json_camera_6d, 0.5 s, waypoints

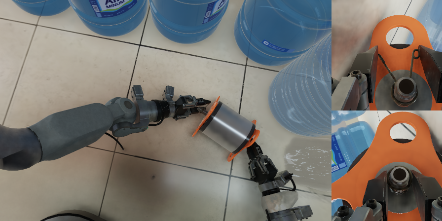R 269 101 708, -22 -87 44, -22 49 85, 22. L 133 -17 749, 90 -10 42, 30 -57 -77, 37. Camera 772, 1 -19 -98
{"right": {"position": [0.269, 0.101, 0.708], "rotation": [0.949, -0.090, 0.302, -0.223, 0.486, 0.845], "gripper": 0.022}, "left": {"position": [0.133, -0.017, 0.749], "rotation": [-0.314, -0.818, 0.482, 0.296, -0.567, -0.769], "gripper": 0.037}}

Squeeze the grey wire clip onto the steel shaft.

{"right": {"position": [0.268, 0.101, 0.708], "rotation": [0.949, -0.091, 0.303, -0.223, 0.486, 0.845], "gripper": 0.000}, "left": {"position": [0.144, -0.008, 0.746], "rotation": [-0.418, -0.802, 0.426, 0.299, -0.564, -0.770], "gripper": 0.026}}
